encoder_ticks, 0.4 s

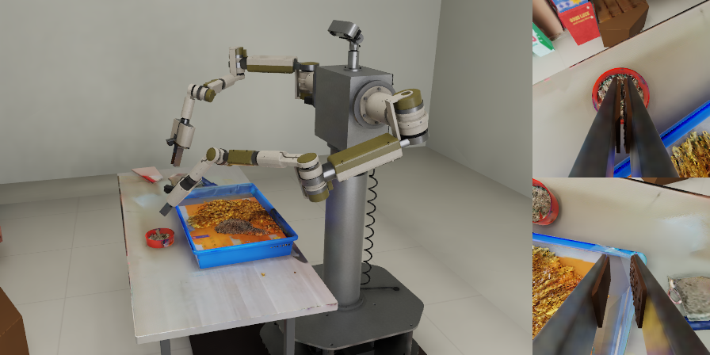R joints -2 48 -92 -103 -77 -137, 604 -334 223, 28 3 -96, 15 -99 1, 18. L joints 19 97 -51 -50 46 -38, 699 -74 127, 54 -35 -77, -55 -83 -1, 1. Camera 940 1678 890, -32 -88 -34, -94 34 0
2027,2592,997,876,1170,492,18,2263,3155,1467,1479,2569,1621,1

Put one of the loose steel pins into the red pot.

2027,2592,997,876,1170,492,18,2345,3258,1694,1487,2438,1699,0
